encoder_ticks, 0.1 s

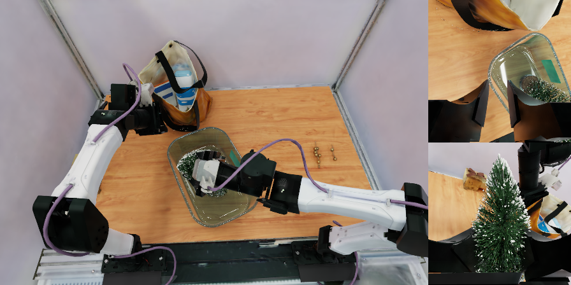R joints 69 75 55 16 -2 -32, 178 102 301, 34 94 -6, 81 -26 53, 52. L joints -7 84 78 -42 15 -9, 371 212 213, 61 -34 -72, -17 -94 30, 30. Camera -129 38 872, 55 0 -83, -4 -100 -2
2830,2900,2677,2228,2026,1686,52,1970,3007,2936,1574,2220,1946,30

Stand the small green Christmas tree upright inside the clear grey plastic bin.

2829,2902,2678,2226,2026,1684,66,1970,3007,2936,1574,2220,1946,30
